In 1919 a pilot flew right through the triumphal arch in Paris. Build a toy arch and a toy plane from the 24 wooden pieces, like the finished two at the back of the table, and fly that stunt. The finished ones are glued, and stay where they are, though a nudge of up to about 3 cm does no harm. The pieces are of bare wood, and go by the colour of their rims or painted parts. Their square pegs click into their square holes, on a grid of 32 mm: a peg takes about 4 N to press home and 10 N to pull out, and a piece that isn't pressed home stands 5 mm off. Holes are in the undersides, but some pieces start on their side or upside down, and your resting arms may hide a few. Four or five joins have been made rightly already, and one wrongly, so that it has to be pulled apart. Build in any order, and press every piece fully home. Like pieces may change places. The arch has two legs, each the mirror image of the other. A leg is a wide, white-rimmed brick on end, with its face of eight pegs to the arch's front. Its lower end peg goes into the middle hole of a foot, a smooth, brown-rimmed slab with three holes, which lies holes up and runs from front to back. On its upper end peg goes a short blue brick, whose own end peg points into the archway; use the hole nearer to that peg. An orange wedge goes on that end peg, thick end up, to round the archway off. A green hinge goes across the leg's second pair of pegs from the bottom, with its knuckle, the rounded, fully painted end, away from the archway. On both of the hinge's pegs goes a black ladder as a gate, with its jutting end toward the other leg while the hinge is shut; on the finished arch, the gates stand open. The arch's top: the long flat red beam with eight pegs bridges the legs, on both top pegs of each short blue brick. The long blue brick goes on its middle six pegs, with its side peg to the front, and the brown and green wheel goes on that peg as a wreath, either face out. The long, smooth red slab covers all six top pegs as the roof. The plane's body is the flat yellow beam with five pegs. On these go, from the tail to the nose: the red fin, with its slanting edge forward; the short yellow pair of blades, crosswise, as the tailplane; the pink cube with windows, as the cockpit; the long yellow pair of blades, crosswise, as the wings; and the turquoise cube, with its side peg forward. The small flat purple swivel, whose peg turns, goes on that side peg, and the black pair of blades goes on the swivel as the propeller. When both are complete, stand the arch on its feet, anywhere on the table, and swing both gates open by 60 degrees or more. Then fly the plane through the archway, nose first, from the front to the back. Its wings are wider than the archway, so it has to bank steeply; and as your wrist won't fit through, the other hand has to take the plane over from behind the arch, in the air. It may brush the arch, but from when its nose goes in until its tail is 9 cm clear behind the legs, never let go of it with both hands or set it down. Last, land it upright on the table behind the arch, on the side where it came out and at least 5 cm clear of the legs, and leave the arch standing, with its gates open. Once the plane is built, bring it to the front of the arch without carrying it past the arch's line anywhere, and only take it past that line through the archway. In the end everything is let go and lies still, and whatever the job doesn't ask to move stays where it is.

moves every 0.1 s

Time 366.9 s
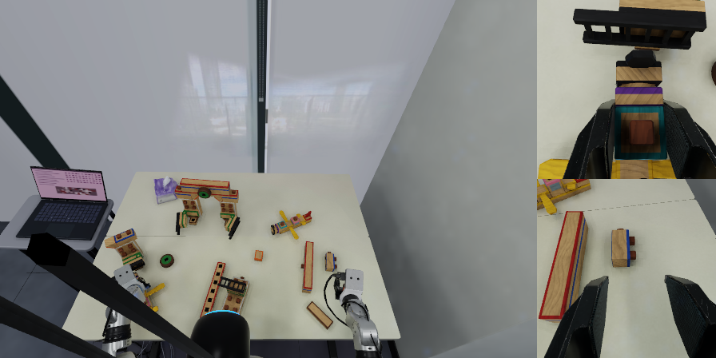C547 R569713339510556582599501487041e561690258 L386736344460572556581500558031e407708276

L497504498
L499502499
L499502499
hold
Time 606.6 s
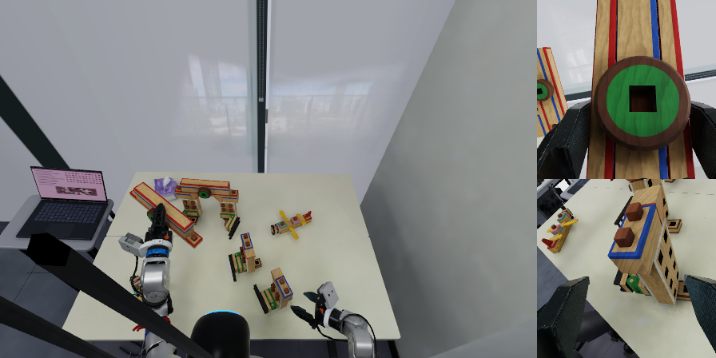C547 R527707320423538552564541565069e558701257 L432645358485495599515401497064e427691309

L540508511499509495490
L545509512498510495490e532506511
L531504507500506497490e524504508
L530505505500505498490
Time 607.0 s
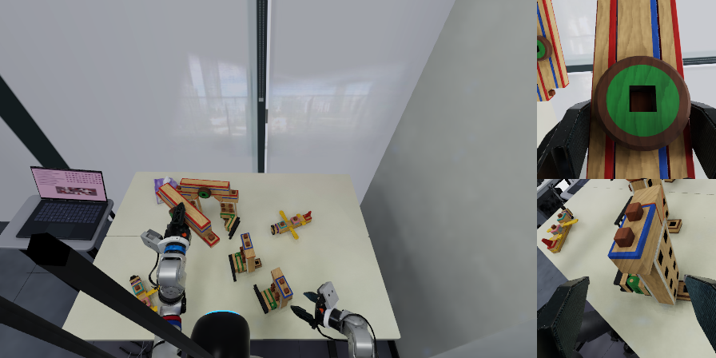C547 R527707320423538552564541565069e558701257 L444649361496500600507400500064e435693312

L532506504500505499490
L545511506498508498490
L531506503499505499490
L531507501500505500490
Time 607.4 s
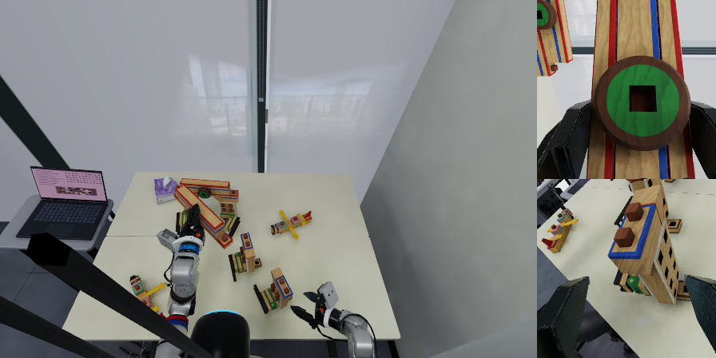C547 R527707320423538552564541565069e558701257 L453653363502504600501400504064e442696313

L534510500500506500490
L545514501499508500490
L532506499501505501490
L532506498502504501490
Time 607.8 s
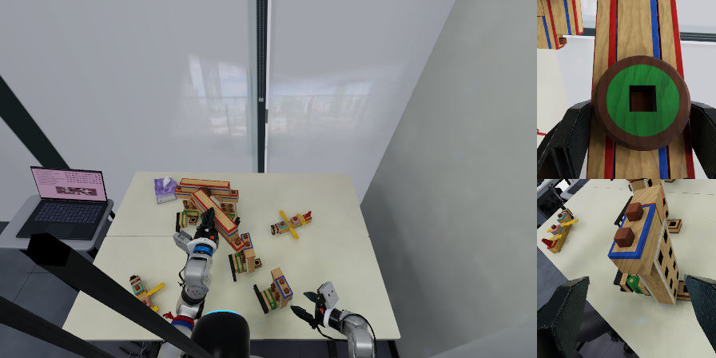C547 R527707320423538552564541565069e558701257 L463659364509508599498400508064e447698312

L535508496502505501490
L544513496502507501490
L531505496503505502490
L531505494504505502490
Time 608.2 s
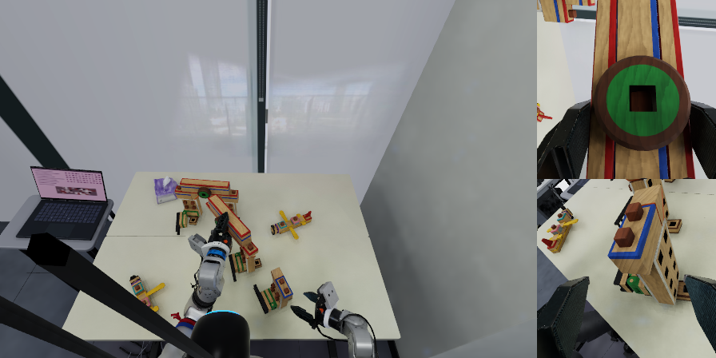C547 R527707320423538552564541565069e558701257 L474665364514510599496401511064e453702310

L535507491505506502490
L544513489504508502490
L532506491505505502490e520510490
L531505490506505502490e519511488
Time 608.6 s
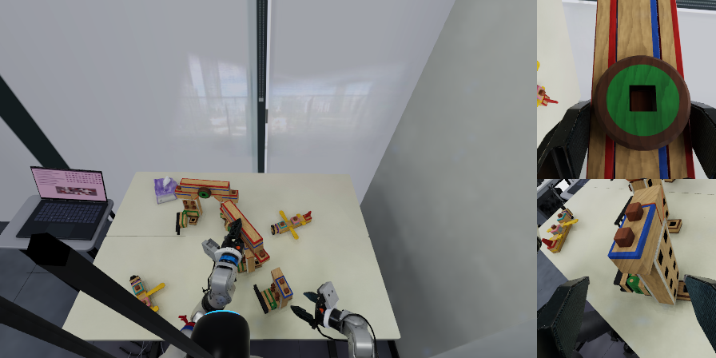C547 R527707320423538552564541565069e558701257 L483671362520511597496401512064e458707307

L533508488506506503490
L540513485506507503490
L531505487507506503490
L530506485508506502490
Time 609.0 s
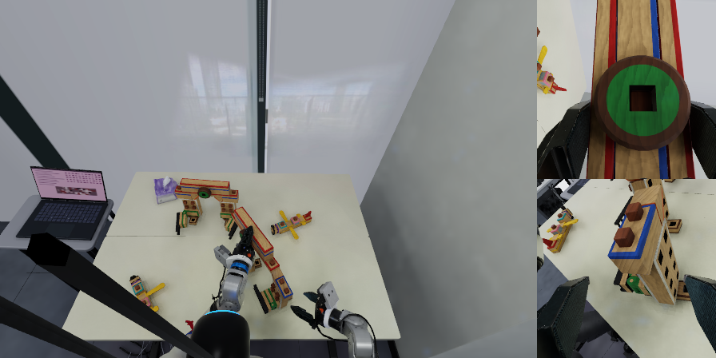C547 R527707320423538552564541565069e558701257 L492678360524510597498401511064e462712302

L532509483508507502490
L537514481507508502490
L531505483508507502490
Re501498499 L520495487508505501490e505503495
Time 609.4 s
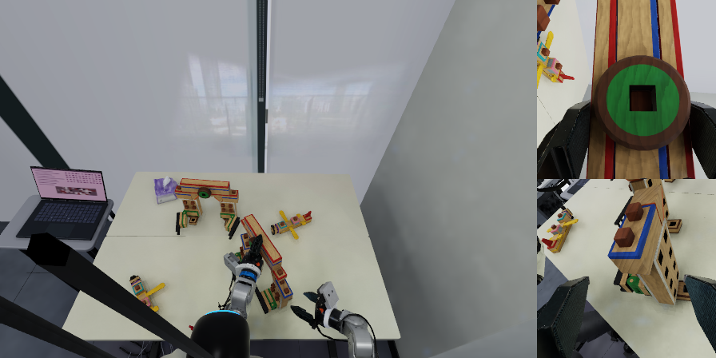C547 R527707320423538552564541564069e558701257 L499685357528509596500400509064e463716298

L517497488507504501490
Re501498500 L514496489506504501490e501502498
L515501489506504501490
L516500488507505500490
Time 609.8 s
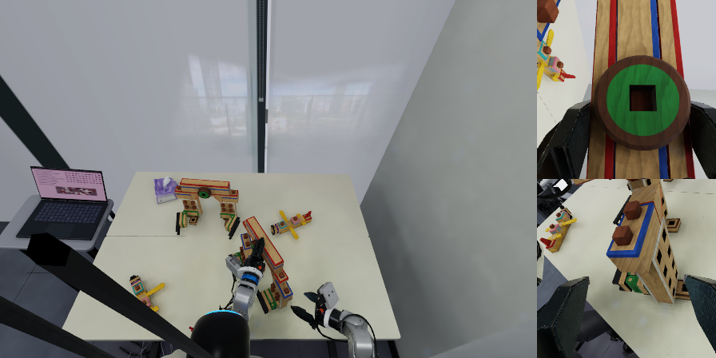C547 R528707320424538552565541564069e558700256 L500688356528507596500400507064e462718297

Re501499501 L516499489506505500490e500502497
L516498489505505500490
L515497489505504500490
L515497489505505500490
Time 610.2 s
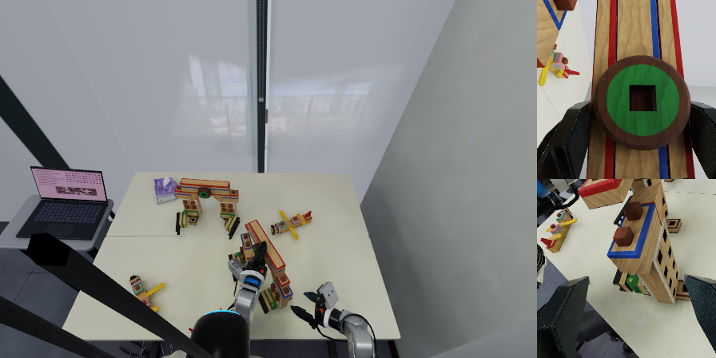C547 R528707320424538552564541564069e558700256 L502692355530507595501400507064e461719296

L515497489505505500490
Re500500500 L513493490506505500490e501500499
L513495490505504500490
L513495490505504500490
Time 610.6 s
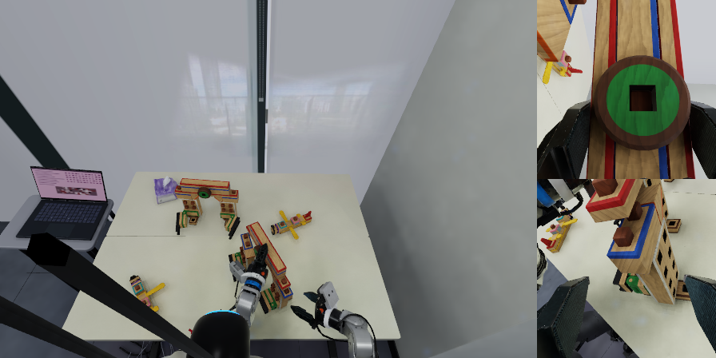C547 R528707320424538552564541564069e558700256 L503694355530506595502400506064e460720295

L514496489505505499490
L513493490505505499490
L513491491505504499490
L511488492505504499490
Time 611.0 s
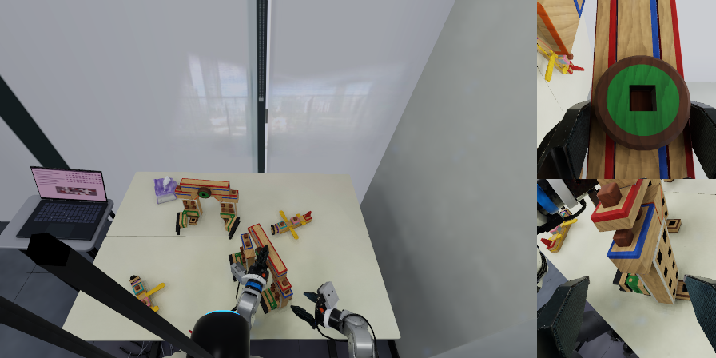C547 R528707320424538552564541564069e558700256 L504695354531506595501400506064e460721294

L511489492505504500490
L511488491505504500490
L510488491505504499490
L508489493504503499490
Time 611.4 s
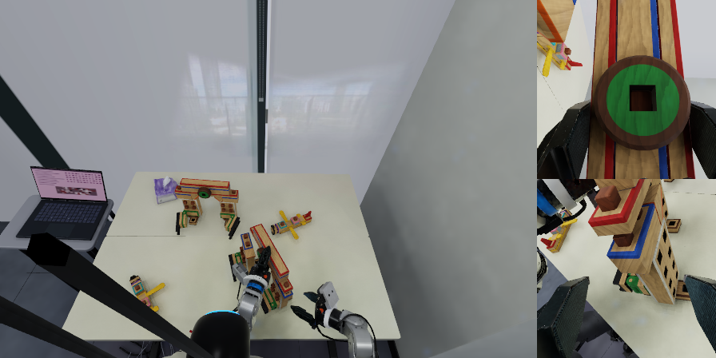C547 R528707320424538552564541564069e558700256 L505694353533505594502400505064e461721294

L505491496503501499490
L502495498
hold
hold
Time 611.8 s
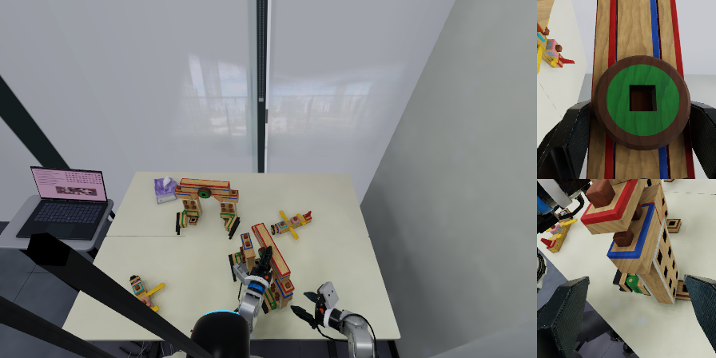C547 R528707320424538552564541564069e558700256 L506692352534502594501400501064e461720294

hold
Re500500500 Le498499503
L500503499501501500490
L500504499
L501506499
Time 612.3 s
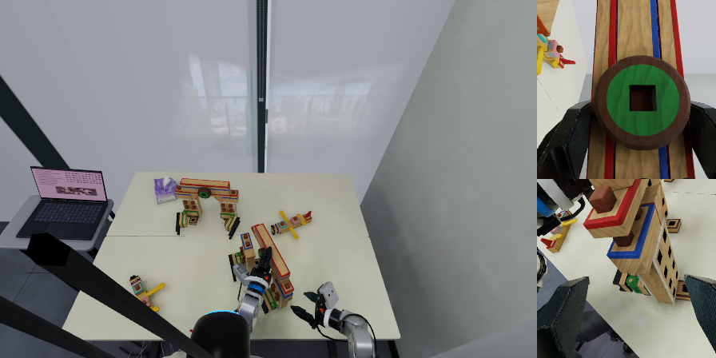C547 R528707320424538552564541564069e558700256 L506693352534501594501400500064e460720294

L501504499
L500504500
L500504500
L500503500
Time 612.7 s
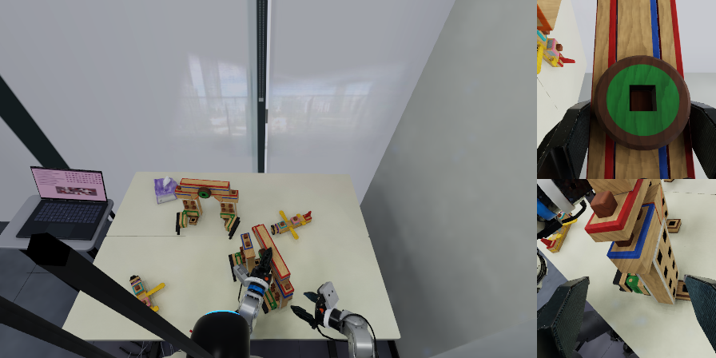C547 R528707320424538552564541564069e558700256 L507693352535500594501400500064e460721294

L500503500
L500502501
L500502501
L500502501
hold
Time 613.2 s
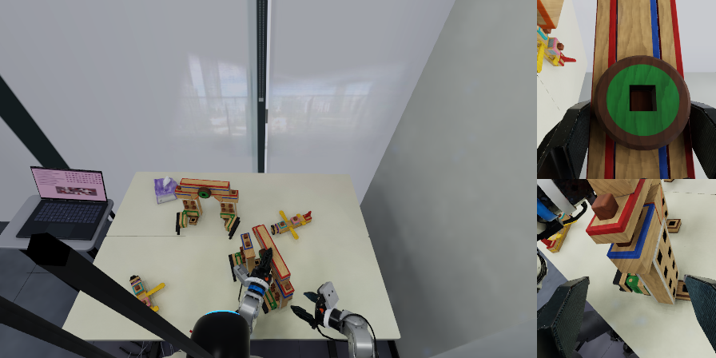C547 R528707320424538552564541564069e558700256 L507694352535501594501400500064e460721293

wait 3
L499501500
L499501500
L499502500
hold
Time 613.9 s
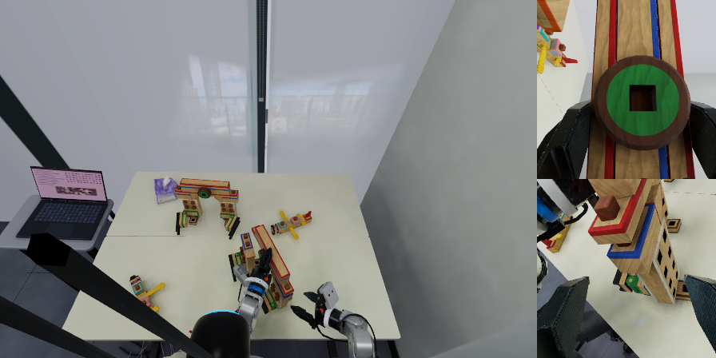C547 R528707320424538552564541564069e558700256 L506694352535501594501400501064e460721293

hold
L500500499
hold
L501501499
hold
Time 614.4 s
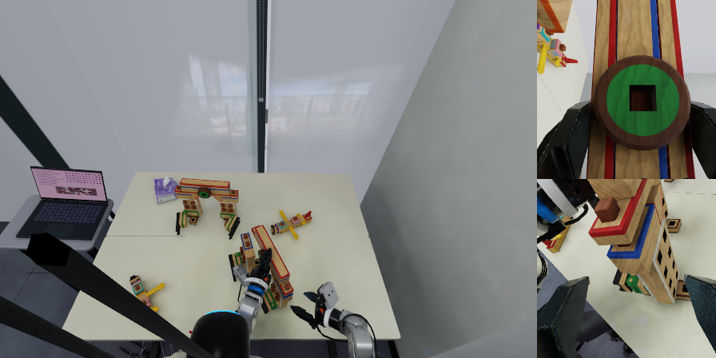C547 R528707320424538552564541564069e558700256 L506695352535501594501400501064e460721293

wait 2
L500501500
hold
L500502500
hold
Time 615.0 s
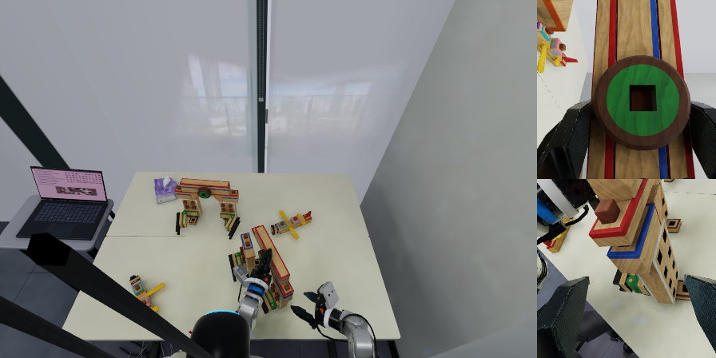C547 R528707320424538552564541564069e558700256 L506695352535501594501400501064e459722293

hold
L500502501
L500503501
L500502500
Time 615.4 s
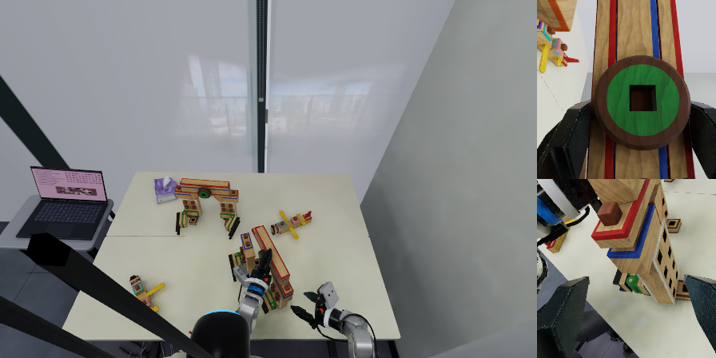C547 R528707320424538552564541564069e558700256 L507696352535501594501400501064e459722293

hold
hold
hold
L500504500
L500509500500500501490
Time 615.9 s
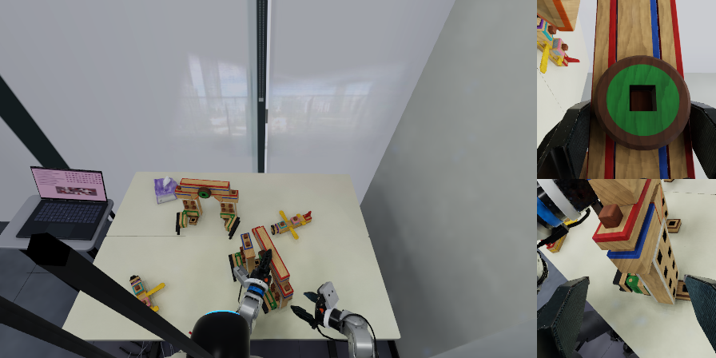C547 R528707320424538552564541564069e558700256 L506696352535500594500400500064e459722292

L501513501499500503490
L501517502496500504490
L501518502495500505490
L501517502495500505490
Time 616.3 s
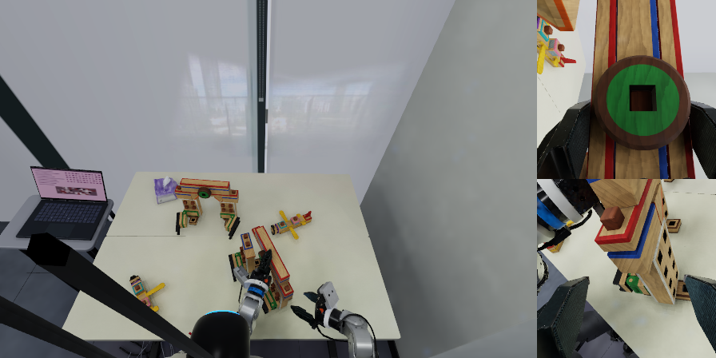C547 R528707320424538552564541564069e558700256 L507696352535498594500400498064e459722292

L501516502495500505490
L500515502495500504490
L500515501496500504490
Re500500500 L500514501496500504490e496501501
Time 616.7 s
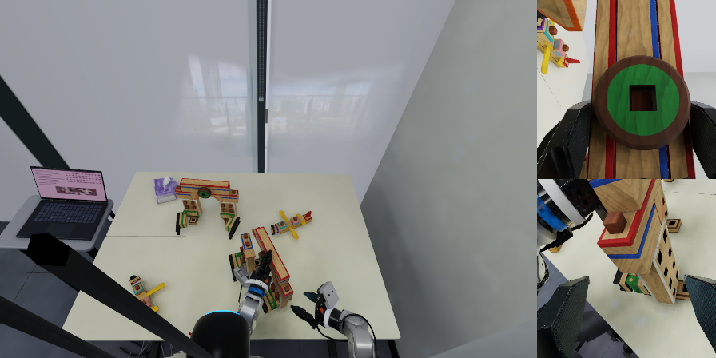C547 R528707320424538552564541564069e558700256 L507697352535500594501400499064e459723292

L500507501498500501490
L500502500499500500490
L499499500
L499496500500500499490
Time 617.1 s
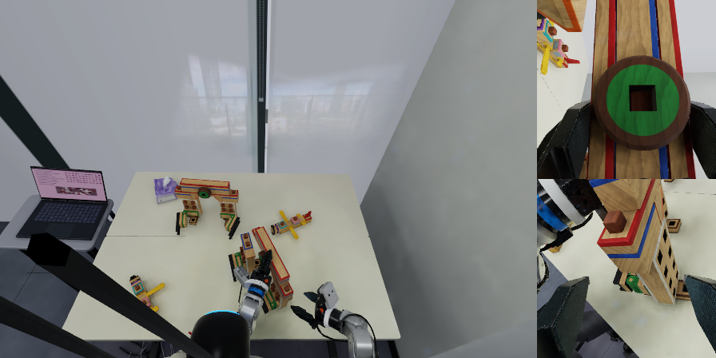C547 R528707320424538552564541564069e558700256 L507697352535500594501400499064e459722292

L499497500
L499497500
L500497500
L500497500
L500497500
L500497500
L500497499
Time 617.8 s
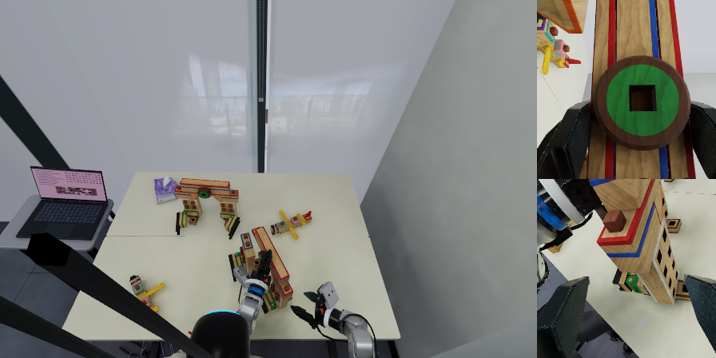C547 R528707320424538552564541564069e558700256 L506697352535500594501400500064e458722293

L500497499
L500497499
L500497499
L500497499
L500498500
L500498500
L500498500
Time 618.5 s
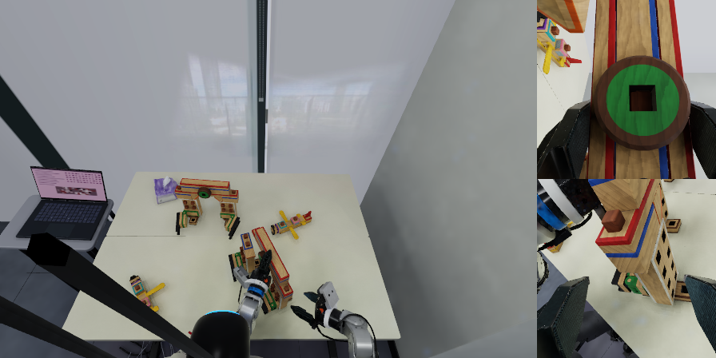C547 R528707320424538552564541564069e558700256 L506697352535501594501400501064e459722293

L500493500
L500488500
L499481500
L498477500
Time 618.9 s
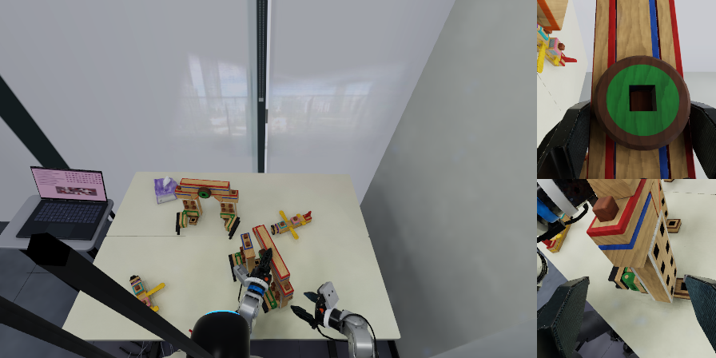C547 R528707320424538552564541564069e558700256 L507694352535501594501400500064e459721294

L483482501499502499490
L469489502498505499490
L462501495498510499490
L465508486499513500490
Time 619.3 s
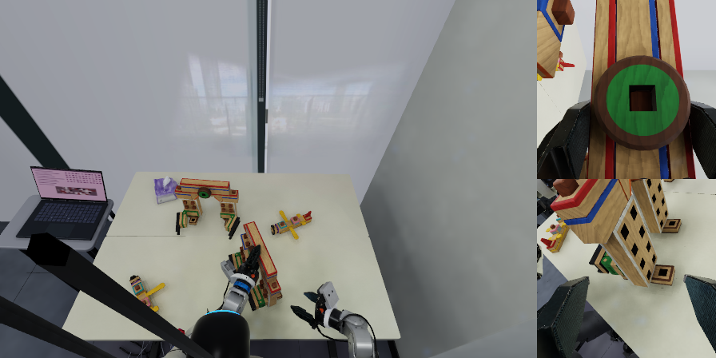C547 R528707320424538552564541564069e558700257 L496691352541502591502400501064e450721296

L475509483501512500490
R501493512505499502500 L487500489502508499490
R502486523511499505500 L497496495501504498490
R501482534515498507500 L498497500e503503497
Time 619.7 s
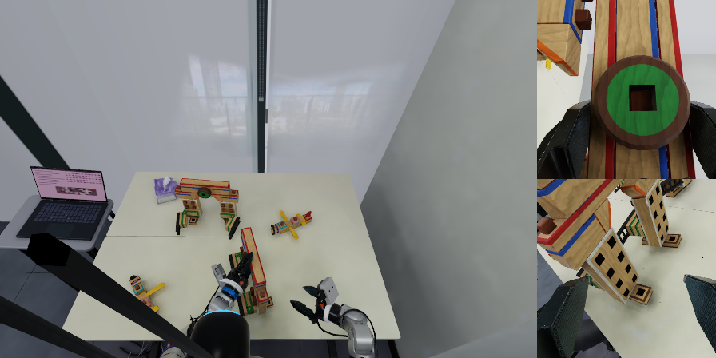C547 R527704323422533553562539568069e559701259 L492692347549501587502400500064e441723293

R501484537515498507500 L497500502e504503496
R500489531512497505500 L497500502
R497492531512496503500 L496500503
R494493533513495501500 L497500502
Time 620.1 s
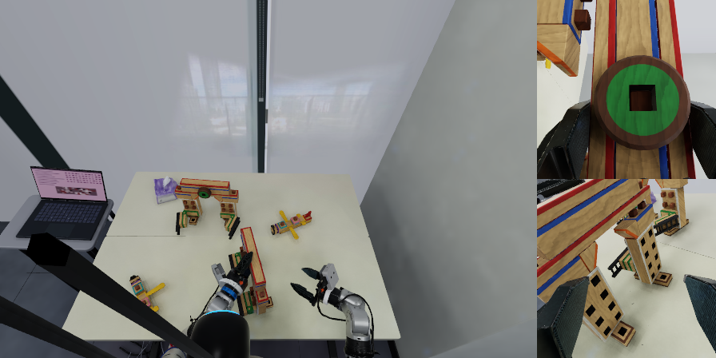C547 R527698335418518555557532576069e558703269 L492692347550501587502400500064e441724292

R493493531513496500500 L499500502
R490496531512495498500
R485496533513493495500
R486497527511493495500
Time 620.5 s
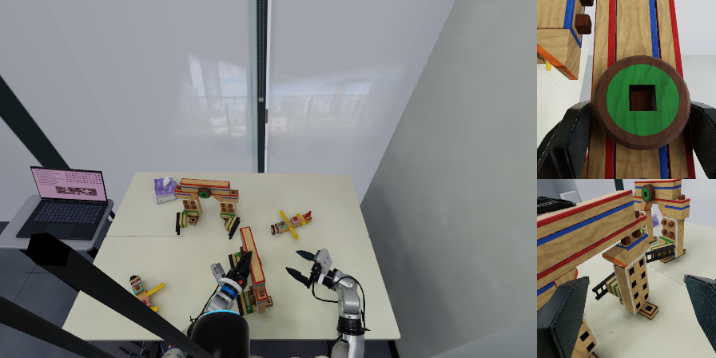C547 R523694347415509551552517584069e556703281 L492692348549501587501400500064e442724292

R484502525510493492500
R480502525511491489500 Le504503496
R476500525514490485500 Le504504495
R477503522513490483500
